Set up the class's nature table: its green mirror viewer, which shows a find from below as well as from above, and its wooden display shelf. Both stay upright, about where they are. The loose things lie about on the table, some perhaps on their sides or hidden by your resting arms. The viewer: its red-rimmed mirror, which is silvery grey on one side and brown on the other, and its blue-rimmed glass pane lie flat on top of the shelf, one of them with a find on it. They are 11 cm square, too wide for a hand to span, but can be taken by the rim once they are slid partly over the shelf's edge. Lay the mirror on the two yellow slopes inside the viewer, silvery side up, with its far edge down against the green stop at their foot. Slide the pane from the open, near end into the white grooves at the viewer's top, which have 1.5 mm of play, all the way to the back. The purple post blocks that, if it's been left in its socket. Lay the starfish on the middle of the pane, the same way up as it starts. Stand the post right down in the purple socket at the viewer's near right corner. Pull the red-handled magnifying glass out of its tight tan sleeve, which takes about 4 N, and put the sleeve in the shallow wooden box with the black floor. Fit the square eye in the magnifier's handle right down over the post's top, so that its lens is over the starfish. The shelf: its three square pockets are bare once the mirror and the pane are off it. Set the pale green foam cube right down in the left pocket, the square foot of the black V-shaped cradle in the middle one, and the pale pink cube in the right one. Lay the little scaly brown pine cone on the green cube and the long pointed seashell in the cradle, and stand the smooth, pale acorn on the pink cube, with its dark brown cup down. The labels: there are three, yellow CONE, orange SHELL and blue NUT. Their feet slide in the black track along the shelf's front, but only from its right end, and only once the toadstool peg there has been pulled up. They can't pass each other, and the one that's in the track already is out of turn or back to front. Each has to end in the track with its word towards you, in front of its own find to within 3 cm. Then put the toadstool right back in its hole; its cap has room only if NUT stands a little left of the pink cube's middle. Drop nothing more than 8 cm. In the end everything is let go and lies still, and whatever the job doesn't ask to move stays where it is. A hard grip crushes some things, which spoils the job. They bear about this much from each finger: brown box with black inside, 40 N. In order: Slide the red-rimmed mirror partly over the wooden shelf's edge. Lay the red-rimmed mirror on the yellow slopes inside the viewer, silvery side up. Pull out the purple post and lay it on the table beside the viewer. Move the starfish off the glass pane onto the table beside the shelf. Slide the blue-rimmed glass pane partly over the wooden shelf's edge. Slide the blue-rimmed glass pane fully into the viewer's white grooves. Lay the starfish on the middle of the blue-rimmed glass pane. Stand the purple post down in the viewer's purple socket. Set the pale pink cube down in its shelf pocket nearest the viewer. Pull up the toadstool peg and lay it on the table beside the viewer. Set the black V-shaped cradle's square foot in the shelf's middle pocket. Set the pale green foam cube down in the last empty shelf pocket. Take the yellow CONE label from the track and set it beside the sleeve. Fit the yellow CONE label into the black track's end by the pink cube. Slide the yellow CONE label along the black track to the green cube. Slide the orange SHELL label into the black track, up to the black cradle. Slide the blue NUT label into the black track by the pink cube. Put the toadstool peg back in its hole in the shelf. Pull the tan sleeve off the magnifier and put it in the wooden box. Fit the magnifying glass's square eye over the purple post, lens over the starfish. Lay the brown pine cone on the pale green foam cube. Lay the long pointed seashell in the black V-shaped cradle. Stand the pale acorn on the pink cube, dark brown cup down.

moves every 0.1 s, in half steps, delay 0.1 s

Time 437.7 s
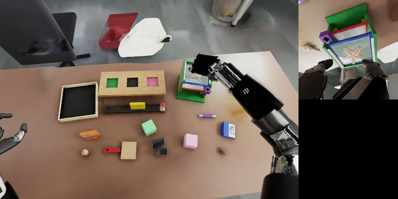C562 R555626343521587544414494552056e596600265 L393617292529542586425455548039e415645201

R531534406498552522490e555484430
R527542402496558526500e549474431
R522554413486558525500
R515562429482556529500
R513566453478554531500
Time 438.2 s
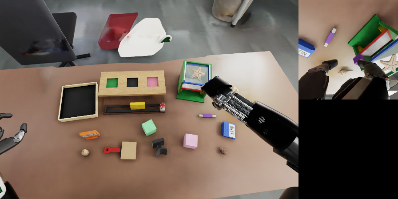C562 R561636321519594529455482587041e606599250 L393617292529542586425455548038e415645201

R514570467474552530500e503508490
R517562481476548526500e500500500
R521554489477540518500
R515542493483530515500
R510530495487522511500
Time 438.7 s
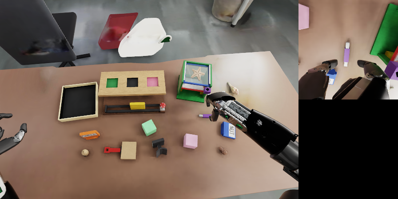C562 R565651315503600504498496600041e606603247 L393617292529542586425455548038e415645201

R504514496494510506500e502490506
R502506498e504482506
hold
hold
hold
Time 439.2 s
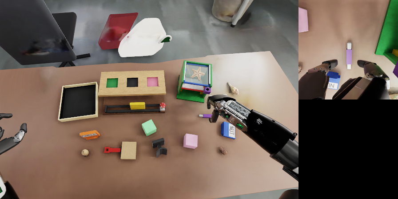C562 R566654314500600500505500600041e606604248 L393617292529542586425455548038e415645201

hold
R500528502
R500554504
R498554500
R500540498
R500524498500500500482e498496506
R500514496500500500482e501490508
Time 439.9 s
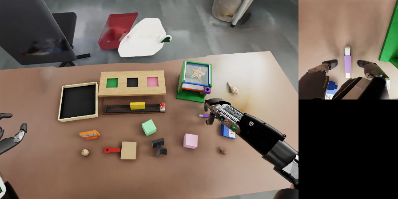C562 R566664315499600500505500600035e604608248 L393617292529542586425455548038e415645201

R502504500500500498481
R500504500500500500489
R500502500500500500488
R500500500500500500491
R500500500498500500491
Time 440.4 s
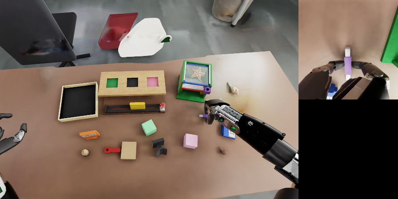C562 R566665315500600500505500600013e604607249 L393617292529542586425455548038e415645201

R500502500498500500491
hold
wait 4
R500472498
R500444498
R500422506513514519491
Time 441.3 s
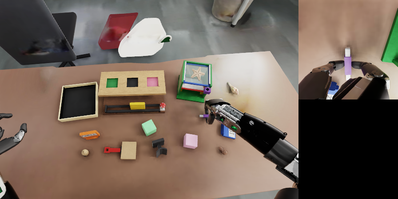C562 R566662314500600498505502600013e605606248 L393617292529542586425455548038e415645201

R499418508521528538491
R504424506525536548491
R503428508526540552491
R501438510524540554491
R501442516524540554491e483560453
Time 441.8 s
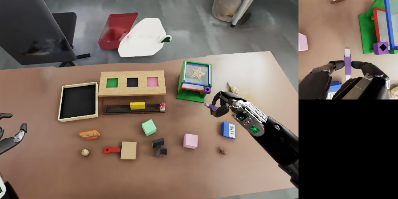C562 R566642317466591523535490593013e608608237 L393617292529542586425455548038e415645201

R498450522524540556491e468572464
R498454526524538556491
R498460532524538556491
R495464536528538554491
R493468542532540552491
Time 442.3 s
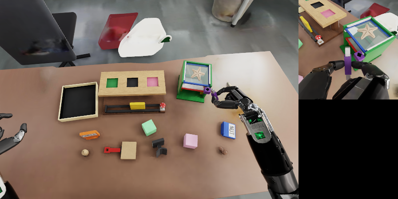C562 R565631324442558557569497572013e596628230 L393617292529542586425455548038e415645201

R493472546535542551491
R495480542531538542491
R495484538528532536491
R496502526518522523491
R497518514509512513491
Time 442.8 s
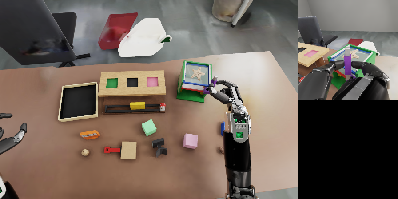C562 R564626334451517586587510547013e572645233 L393617292529542586425455548038e415645201

R504516504504506504491e498500496
R504504502e510496499
hold
hold
hold
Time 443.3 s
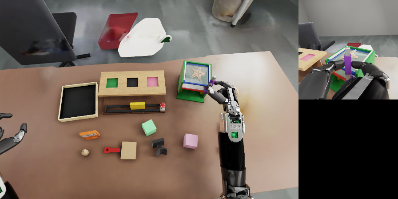C562 R563628335454512588589512544013e569646233 L393617292529542586425455548038e415645201

R500502498
R498504498498502500491
R496504496
R496502496498502500491
R500504500
R500504502
R502504504
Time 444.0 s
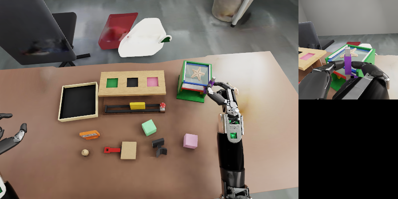C562 R563629335456514589589513543013e569646232 L393617292529542586425455548038e415645201

R502504506
R504502506
R504502504e514496503
R504504504e514494503
R502504504
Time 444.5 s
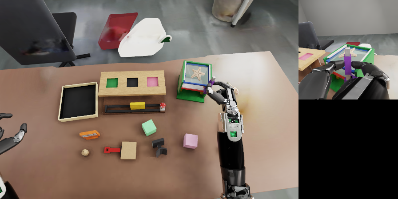C562 R564630336456513589589513543013e570646233 L393617292529542586425455548038e415645201

R500506500506500498491
R498508498512500497491
R498510494512502495491
R498510494512500495491
R496508494510500497491
